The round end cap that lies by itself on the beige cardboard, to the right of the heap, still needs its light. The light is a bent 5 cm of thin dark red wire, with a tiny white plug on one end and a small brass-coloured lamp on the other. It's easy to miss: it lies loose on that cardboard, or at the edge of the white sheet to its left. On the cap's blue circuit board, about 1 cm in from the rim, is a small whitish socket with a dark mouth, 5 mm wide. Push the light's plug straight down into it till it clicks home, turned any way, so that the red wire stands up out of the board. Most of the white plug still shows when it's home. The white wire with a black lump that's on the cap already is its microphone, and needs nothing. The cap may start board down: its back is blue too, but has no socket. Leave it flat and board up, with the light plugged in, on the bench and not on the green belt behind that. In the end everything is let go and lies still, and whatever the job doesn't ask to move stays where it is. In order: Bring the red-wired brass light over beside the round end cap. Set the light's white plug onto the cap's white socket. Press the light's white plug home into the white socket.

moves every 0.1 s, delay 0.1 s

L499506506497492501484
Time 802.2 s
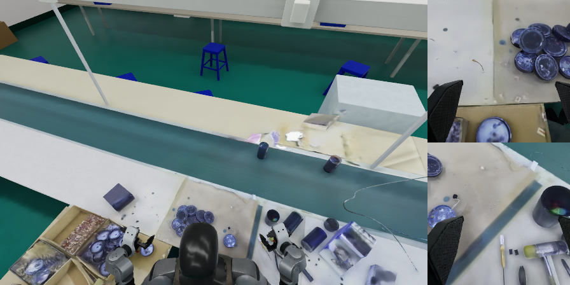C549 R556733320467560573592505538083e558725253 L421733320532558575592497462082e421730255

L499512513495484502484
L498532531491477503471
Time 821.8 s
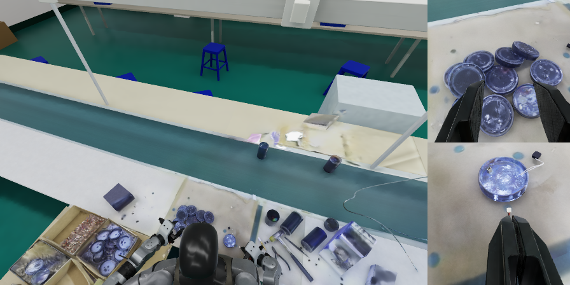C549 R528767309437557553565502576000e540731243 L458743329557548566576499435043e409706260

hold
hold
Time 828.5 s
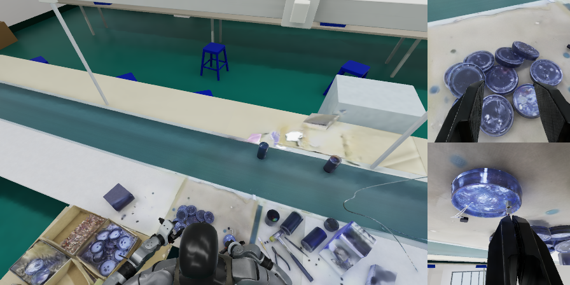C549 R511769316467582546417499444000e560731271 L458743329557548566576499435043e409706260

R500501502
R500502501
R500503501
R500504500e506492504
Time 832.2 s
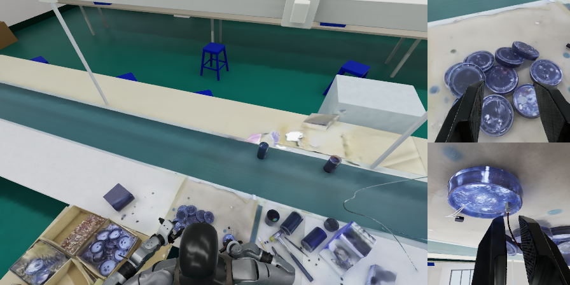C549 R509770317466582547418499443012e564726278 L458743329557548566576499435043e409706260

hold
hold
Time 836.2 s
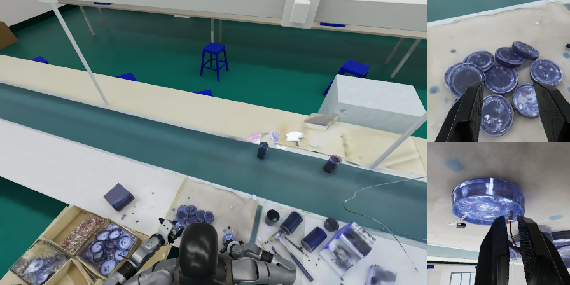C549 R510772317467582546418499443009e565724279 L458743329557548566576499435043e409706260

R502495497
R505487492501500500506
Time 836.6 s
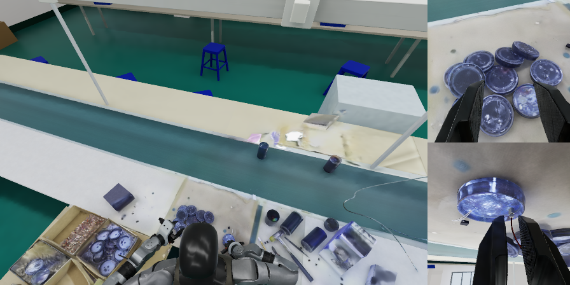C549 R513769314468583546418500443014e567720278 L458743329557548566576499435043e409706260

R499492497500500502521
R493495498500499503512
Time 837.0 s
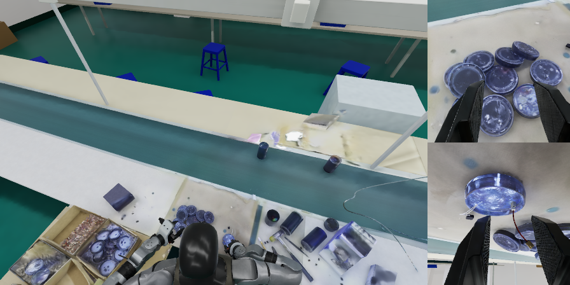C549 R513767314468583547417499444034e568717278 L458743329557548566576499435043e409706260

R496497498
R496497498
R496497498
R496497498
R496497498
R496497498
R496497498
R496497498
R496497498
R506495499
R515494499
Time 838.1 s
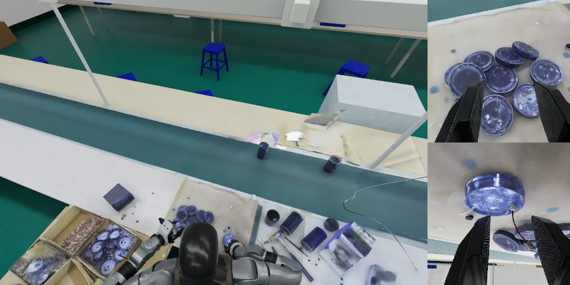C549 R514767313468583545417498444035e569715277 L458743329557548566576499435043e409706260

R524491502
R525488507504499502500
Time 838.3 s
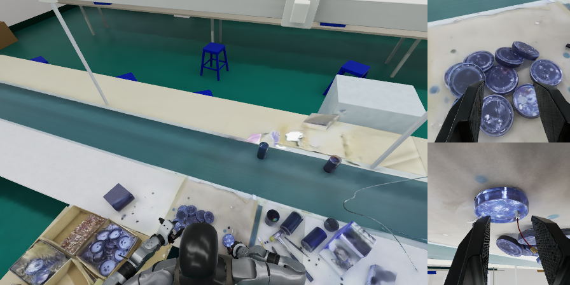C549 R519767312468585543417497444035e570707276 L458743329557548566576499435043e409706260

R522489510505499502500
R520491515506501501500
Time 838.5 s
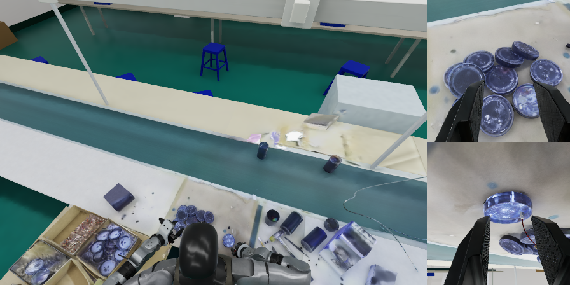C549 R522765310466584541419495442035e570699276 L458743329557548566576499435043e409706260

R518497518506503499500
R520503517505504496500
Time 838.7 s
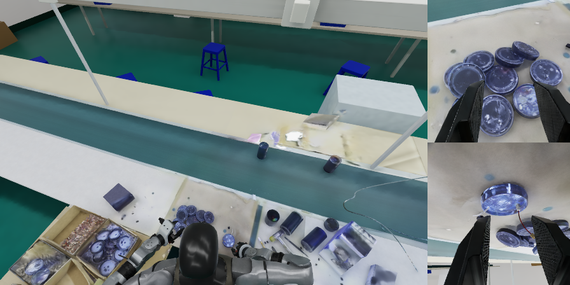C549 R521762310462582542419493441035e570694277 L458743329557548566576499435043e409706260

R521507516504504495500
R523509512502504493500
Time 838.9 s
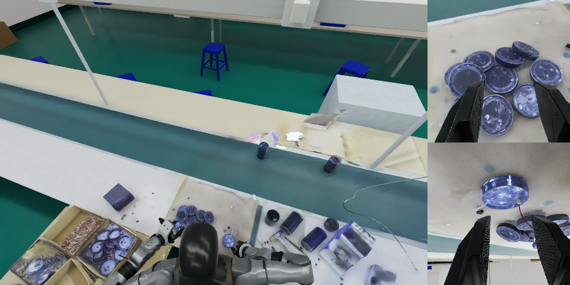C549 R520762311460581544420492441035e570693278 L458743329557548566576499435043e409706260

R524509512502504493500
R524510511502504492500
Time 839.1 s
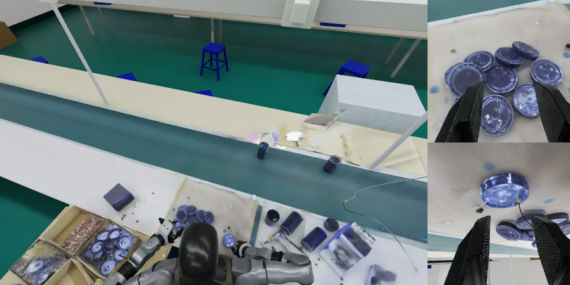C549 R521762312461581544419493441035e570693278 L458743329557548566576499435043e409706260

R520508510502504494500
R514506507501503495500
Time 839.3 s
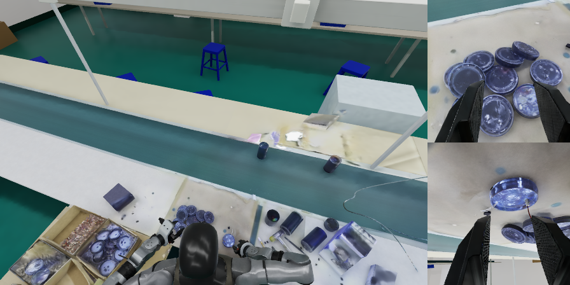C549 R524763313464581546418496443035e569693278 L458743329557548566576499435043e409706260

R509504503500502497500
R505502501
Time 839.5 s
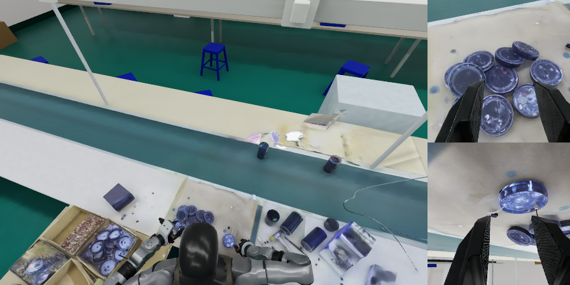C549 R525764314466582546418498443035e570693278 L458743329557548566576499435043e409706260

R503501500
hold
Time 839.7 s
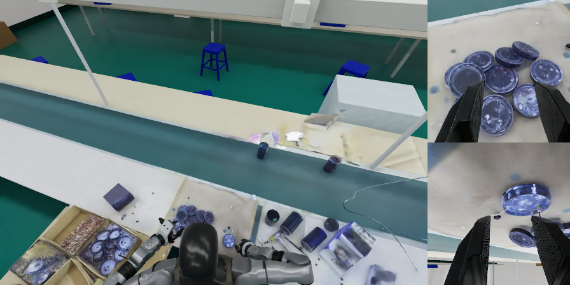C549 R526764314467582546417498444035e570693278 L458743329557548566576499435043e409706260

hold
hold
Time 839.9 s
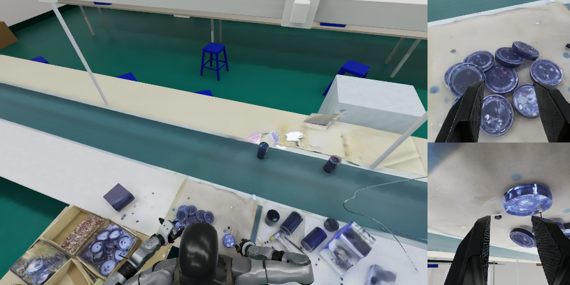C549 R526764314467582546417498444035e569693278 L458743329557548566576499435043e409706260

hold
hold
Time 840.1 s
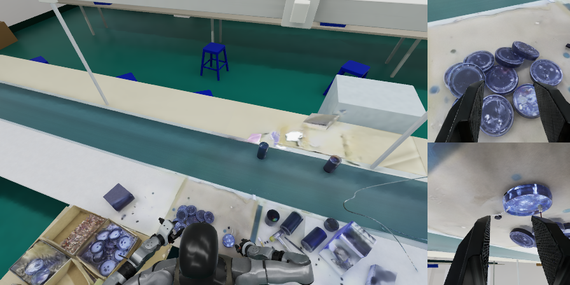C549 R526764314467582546417498444035e569693278 L458743329557548566576499435043e409706260

hold
hold
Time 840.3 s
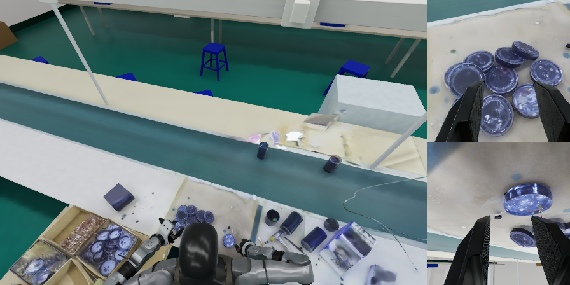C549 R526764314467582546417498444035e569693278 L458743329557548566576499435043e409706260

hold
hold
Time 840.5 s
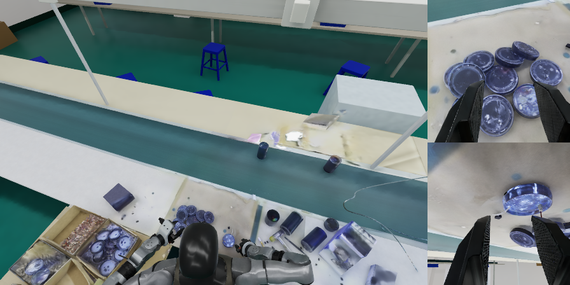C549 R526764314467582546417498444035e569693278 L458743329557548566576499435043e409706260

hold
hold
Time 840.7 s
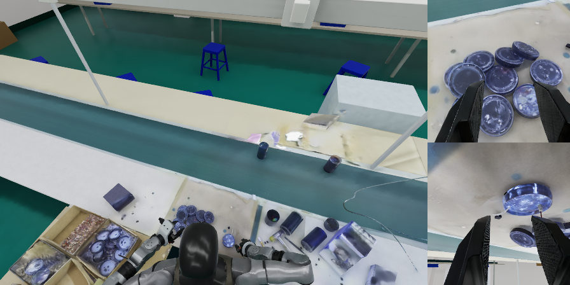C549 R526764314467582546417498444035e569693278 L458743329557548566576499435043e409706260

hold
hold
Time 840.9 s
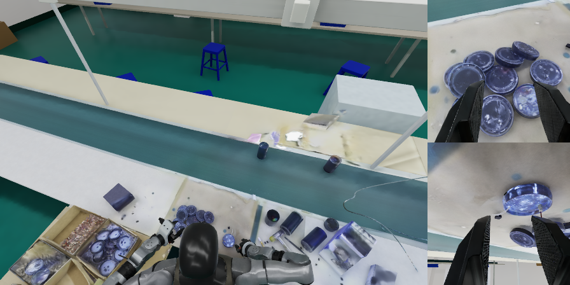C549 R526764314467582546417498444035e569693278 L458743329557548566576499435043e409706260

hold
hold
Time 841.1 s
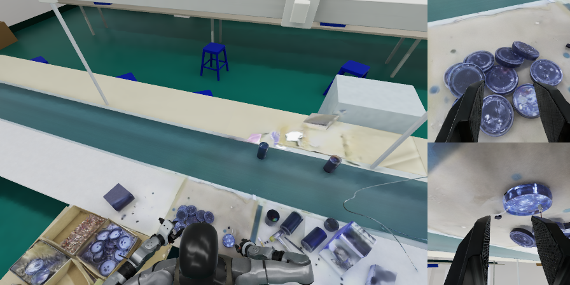C549 R526764314467582546417498444035e569693278 L458743329557548566576499435043e409706260

done
